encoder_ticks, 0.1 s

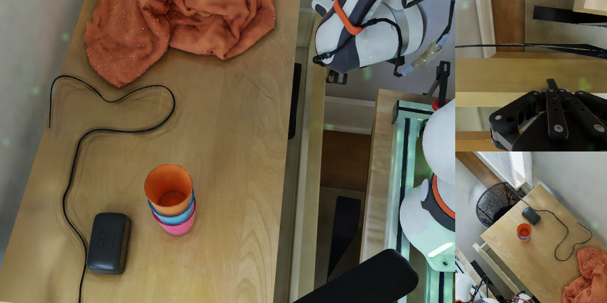R joints -68 25 11 -156 0 181 -65, 216 -310 -40, 6 2 -100, -10 99 1, 0. Camera 298 394 967, 9 -43 -90, -98 -21 0
1269,2332,2169,273,2045,4107,1306,0

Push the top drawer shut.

1261,2377,2227,313,2062,4142,1341,0
